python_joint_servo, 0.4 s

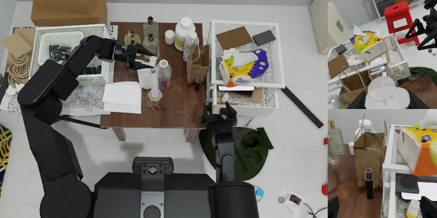R joints 11 8 -4 -116 -10 5 26, 404 -236 206, 98 8 -17, 8 -100 1, 84. L joints 76 -27 -76 59 31 -64 26, 523 17 340, -11 -96 -25, -93 19 -31, 40. Camera -17 -23 1233, 36 -1 -93, 0 -100 1
right.servo_j([0.184, 0.145, -0.075, -2.032, -0.183, 0.091, 0.456])
right.gripper.move(0.084)
left.servo_j([1.324, -0.470, -1.324, 1.027, 0.548, -1.112, 0.449])
left.gripper.move(0.040)

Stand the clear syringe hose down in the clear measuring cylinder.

left.servo_j([1.274, -0.421, -1.344, 0.929, 0.426, -1.103, 0.585])
left.gripper.move(0.020)
